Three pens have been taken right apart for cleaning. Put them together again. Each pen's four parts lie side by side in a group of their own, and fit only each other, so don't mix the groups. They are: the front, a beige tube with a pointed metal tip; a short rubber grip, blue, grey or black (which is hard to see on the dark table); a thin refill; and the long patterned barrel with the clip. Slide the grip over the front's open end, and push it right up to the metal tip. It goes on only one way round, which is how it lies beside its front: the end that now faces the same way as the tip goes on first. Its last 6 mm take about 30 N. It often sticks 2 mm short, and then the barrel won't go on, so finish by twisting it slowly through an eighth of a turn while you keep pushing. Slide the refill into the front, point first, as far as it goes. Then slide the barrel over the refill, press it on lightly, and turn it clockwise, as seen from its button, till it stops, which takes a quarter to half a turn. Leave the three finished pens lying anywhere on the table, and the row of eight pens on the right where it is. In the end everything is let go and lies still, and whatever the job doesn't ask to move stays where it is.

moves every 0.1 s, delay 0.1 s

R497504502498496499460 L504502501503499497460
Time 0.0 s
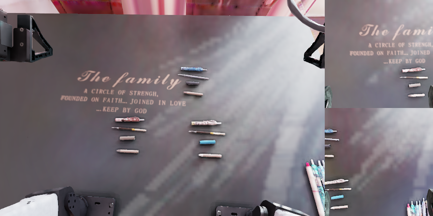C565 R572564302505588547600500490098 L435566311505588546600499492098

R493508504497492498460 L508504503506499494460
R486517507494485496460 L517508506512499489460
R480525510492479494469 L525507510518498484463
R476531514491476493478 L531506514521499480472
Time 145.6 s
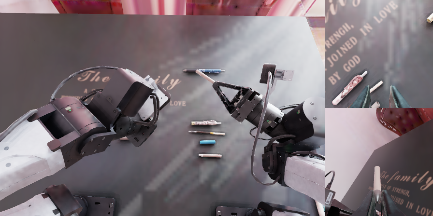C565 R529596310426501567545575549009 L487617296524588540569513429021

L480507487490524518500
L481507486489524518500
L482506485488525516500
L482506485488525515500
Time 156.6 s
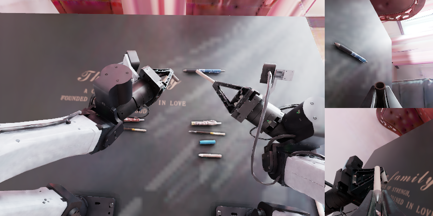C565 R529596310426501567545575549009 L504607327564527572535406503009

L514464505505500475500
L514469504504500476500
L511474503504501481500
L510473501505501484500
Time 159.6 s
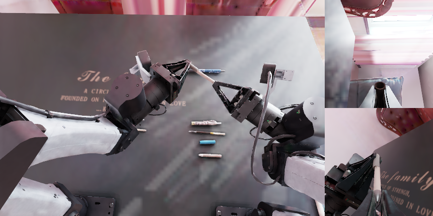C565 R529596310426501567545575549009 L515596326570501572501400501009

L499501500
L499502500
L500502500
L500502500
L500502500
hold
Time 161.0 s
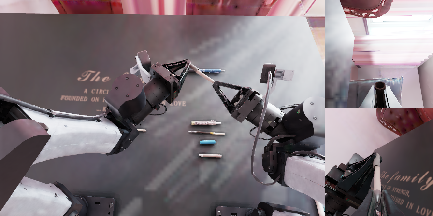C565 R529596310426501567545575549009 L515596326569500572500400500009

L499502499
L499502499
L499503499
L499503499
L499502499
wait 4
L501500499
L502500498
L503500497
L504500497
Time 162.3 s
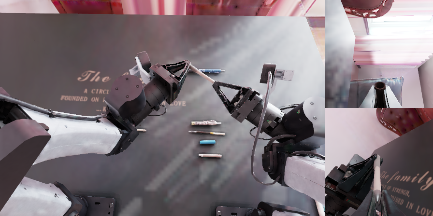C565 R529596310426501567545575549009 L515597326569501572501400501009

L504500497
L503500497
L503500497
L504500497
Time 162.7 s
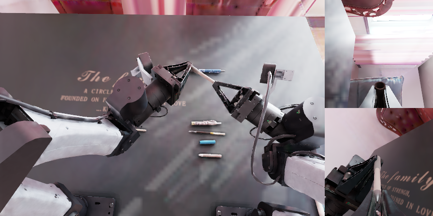C565 R529596310426501567545575549009 L516597325570501572501400501009

L503499497
L503499497
L503500498
L503500498
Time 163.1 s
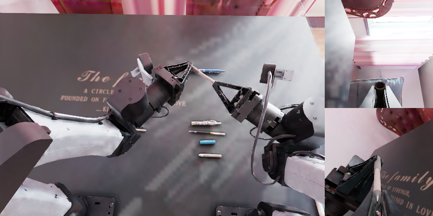C565 R529596310426501567545575549009 L516597325569501573501400501009

L503500497
L503500497
L502500498
hold
hold
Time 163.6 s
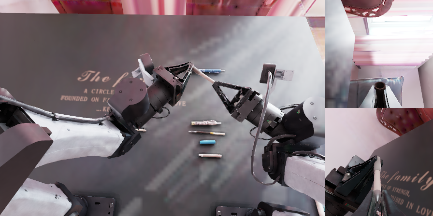C565 R529596310426501567545575549009 L516597324569501572500400501009

L501500499
L503500497
L504500496
L505500495
L506500494
L508500492500500500500
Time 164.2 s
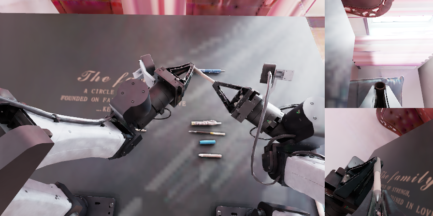C565 R529596310426501567545575549009 L517597324569501573500400501009

L509500491499499500500
L509500490
L507500492
L505501494500499500500
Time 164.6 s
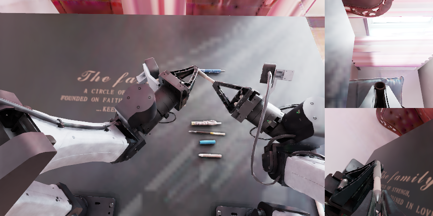C565 R529596310426501567545575548009 L520597321568501574500400501009

L505500494
L504500495
L504500496
L503500497
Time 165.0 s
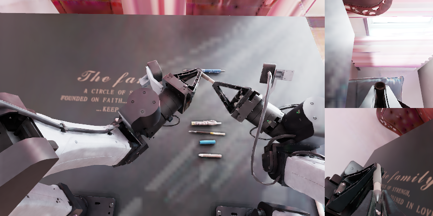C565 R529596310426501567545575549009 L521597319567501574500400501009

L503500497
L501500498
hold
L500500500
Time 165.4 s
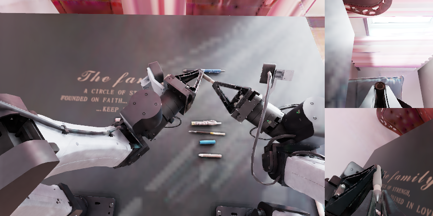C565 R529596310426501567545575549009 L522597319567501574500400501009

hold
L500501500500499501523
L500501500500499501523
L500501500500500501515
L499501501
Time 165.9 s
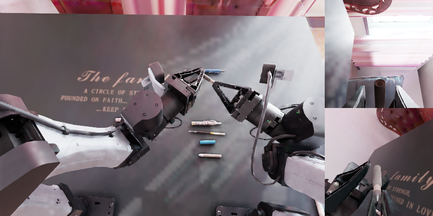C565 R529596310426501567545575549009 L523597318568501574500400501031

L499501502
L499500502
R497498494502497498491 L495498495500503500500
R494496488505494496491 L492495488500506500500
R488493479509490492491 L485491477500512499500
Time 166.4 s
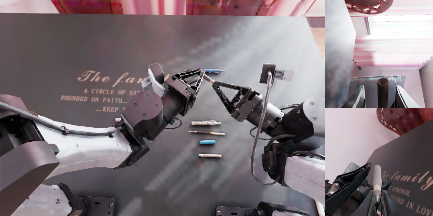C565 R529596309425501566545574550009 L522598317568502573501400502032

R483492471512487490491 L482485471501517499500
R480494465514484489491 L481483465501521498500
R478498463513483488491 L484486461501524499500
R477501462513482489491 L486491458500525501500
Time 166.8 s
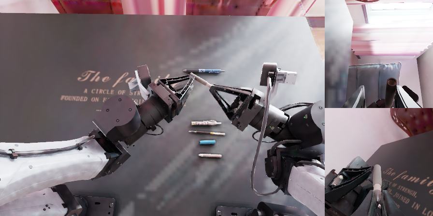C565 R525590302418498558545561565009 L515593310577500564500400500032

R477501462513482489491 L486493457499526501500
R478503462513482490491 L486493455499526502500
R479503462513483491491 L485495454498527502500
R480502463514483492491 L486496453497527502500
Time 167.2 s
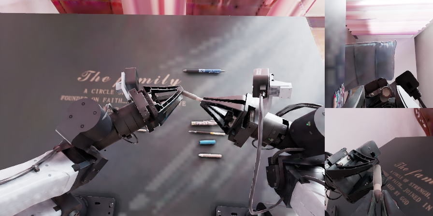C565 R518586292410498543538542582009 L508588299588498547499400498032

R480502463514483492491 L485499453497527503500
R480502464514483493491 L485500452496527503500
R482502466513484494491 L485500453496526503500
R487502476509489496491 L490503462495522503500
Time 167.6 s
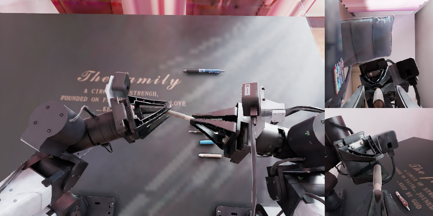C565 R512584281404499527526523594009 L502584287596497527498400497032

R490501480507491497491 L492503467495519503500
R491500483507492497491 L493504471495517503500
R491499484506492498491 L491500474496515502500
R492498486506493498491 L492497477498513501500
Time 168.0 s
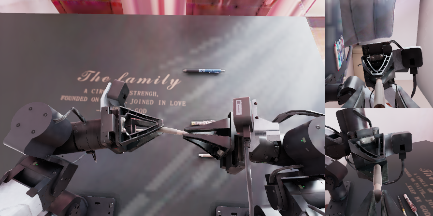C565 R509584275402499518518513598009 L499584279599500513500400499032

R495498489505494499491 L494498482498511501500
R496497491504495499491 L495497485499509500500
R496497492503496499491 L495496488499508500500
R495497491504496499491 L495495488500507500500
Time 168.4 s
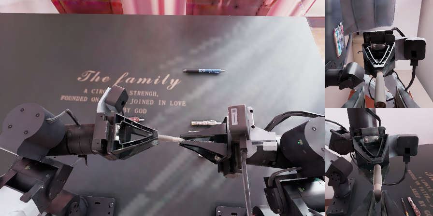C565 R507583271401500511511506599009 L497584273600500502500400501032

R496496491504496499491 L495495488499507500500
R496497492503496499491 L495494489499507500500
R497498495502497499491 L496494492500505500500
R498499496 L498495495500504500500
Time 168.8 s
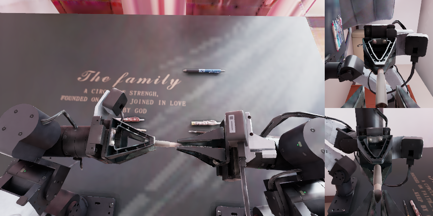C565 R505582269400500508508501600009 L495583270600500497500400500032

R500499498 L499494496
L499494499
R500499498 L499494499
R500499498 L499494500
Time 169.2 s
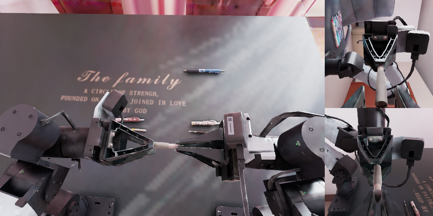C565 R505582268400500507507500600009 L495583269600500495501400501032

L500494500
L500495500
L500497500
hold
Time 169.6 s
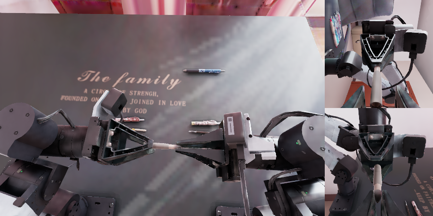C565 R505582268400500506506500600009 L495582269600500494500400500032

hold
hold
L500500501500499500494
L500500501500499500494
L500500501500499500488
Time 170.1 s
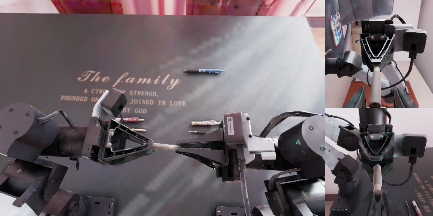C565 R505582268400500506506501600009 L495582269600500494500400500028

L500500501500499500488
L500500501500499500488
L500500501500500500490
L500499501500500500492
